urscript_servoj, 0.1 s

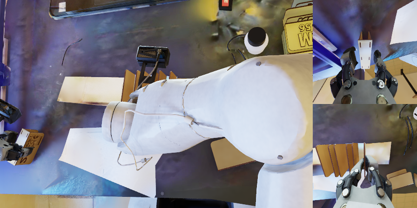R joints 27 -87 -43 -108 117 45 -37, 378 -28 83, 42 -6 -91, -14 -99 0, 3. L joints 149 -10 -127 -121 18 -1 -61, 250 409 61, 8 -4 -100, -44 -90 0, 50. Camera 235 -201 859, 14 25 -96, -1 -97 -26
servoj([0.4698, -1.5149, -0.7526, -1.8765, 2.0390, 0.7884, -0.6543]) # right
rq_move(249) # right
servoj([2.5930, -0.1670, -2.2233, -2.1073, 0.3151, -0.0148, -1.0596]) # left
rq_move(149) # left

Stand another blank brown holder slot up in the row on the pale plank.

servoj([0.4970, -1.5515, -0.7816, -1.8716, 2.0542, 0.7548, -0.6311]) # right
rq_move(226) # right
servoj([2.5966, -0.1650, -2.2157, -2.1025, 0.3190, -0.0151, -1.0489]) # left
rq_move(237) # left
